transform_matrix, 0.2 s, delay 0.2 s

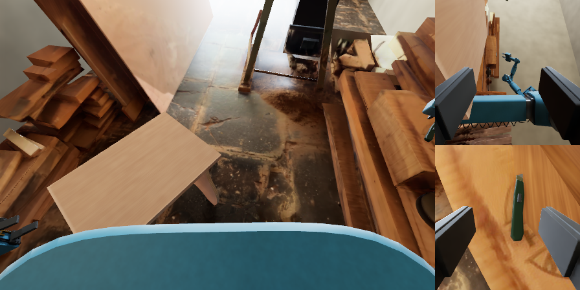R 550 -856 742, 41 -53 -74, -68 -72 14, 54. L 214 582 671, 43 -90 9, 2 11 99, 54. Base. Camera 65 -1 1262, 59 -1 -81, -2 -100 -1
right matrix: 0.610 -0.679 0.408 0.550 -0.444 -0.720 -0.534 -0.856 0.656 0.144 -0.740 0.742; gripper: 0.054
left matrix: 0.901 0.015 0.434 0.214 0.429 0.112 -0.896 0.582 -0.062 0.994 0.094 0.671; gripper: 0.054
base: 0.000 0.000 0.000

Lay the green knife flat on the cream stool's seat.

right matrix: 0.565 -0.727 0.390 0.520 -0.600 -0.687 -0.411 -0.873 0.566 -0.002 -0.824 0.737
left matrix: 0.901 0.014 0.433 0.215 0.429 0.112 -0.896 0.582 -0.061 0.994 0.095 0.671
base: 0.000 0.000 -0.002
